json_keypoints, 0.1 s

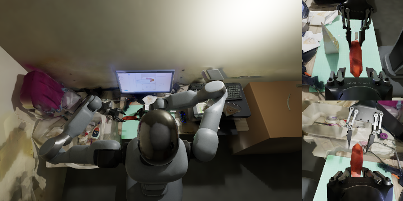R 340 142 217, 4 67 -74, 99 8 13, 28. L 342 211 218, -2 -59 -81, -100 4 0, 55. Camera -149 26 1406, 47 -2 -88, -4 -100 0
{"right": {"points": [334.7, 61.3, 305.1, 316.3, 140.3, 213.4, 363.8, 144.1, 219.8]}, "left": {"points": [344.5, 281.7, 315.4, 304.1, 212.6, 218.5, 379.0, 209.8, 218.2]}}

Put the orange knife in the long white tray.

{"right": {"points": [334.6, 61.3, 304.8, 324.0, 140.9, 214.2, 356.1, 143.5, 218.5]}, "left": {"points": [344.4, 280.3, 313.3, 303.6, 211.5, 216.2, 379.3, 208.5, 216.1]}}
